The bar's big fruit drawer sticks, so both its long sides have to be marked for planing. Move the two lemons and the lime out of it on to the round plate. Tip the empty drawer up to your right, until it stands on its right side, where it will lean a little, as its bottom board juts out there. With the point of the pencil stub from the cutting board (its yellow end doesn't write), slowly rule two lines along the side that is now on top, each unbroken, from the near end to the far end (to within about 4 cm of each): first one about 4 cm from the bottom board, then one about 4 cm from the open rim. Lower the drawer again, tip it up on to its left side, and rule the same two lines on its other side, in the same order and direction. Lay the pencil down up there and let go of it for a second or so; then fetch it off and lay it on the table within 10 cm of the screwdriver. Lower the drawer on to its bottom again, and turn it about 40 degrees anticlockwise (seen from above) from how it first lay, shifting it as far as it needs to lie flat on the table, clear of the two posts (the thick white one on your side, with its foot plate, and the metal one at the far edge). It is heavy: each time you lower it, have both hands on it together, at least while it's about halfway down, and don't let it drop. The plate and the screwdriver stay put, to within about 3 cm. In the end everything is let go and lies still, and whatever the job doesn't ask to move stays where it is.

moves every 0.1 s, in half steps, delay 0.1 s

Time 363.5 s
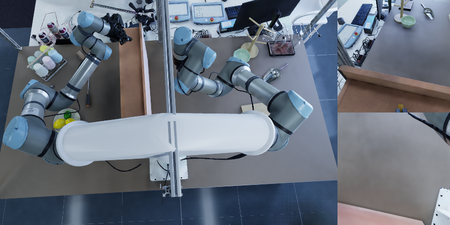C573 R510773392501600500530500405048 L439792457559579519531500405006

hold
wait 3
L500510502
L500522502
L500534502
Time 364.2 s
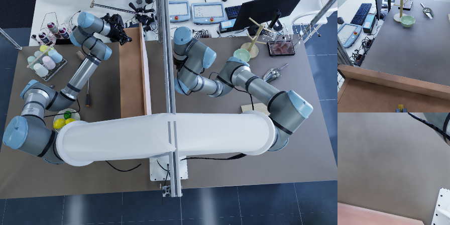C573 R510773392501600500530500405048 L439793457559579519530500405006

L500536502
L500536502
L500536502
L498530502
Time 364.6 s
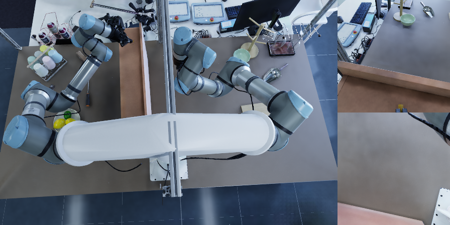C573 R510773392501600500530500405048 L439797457559579519530500405006

L498526502
L498522502
L500518502
L500514500500500500525
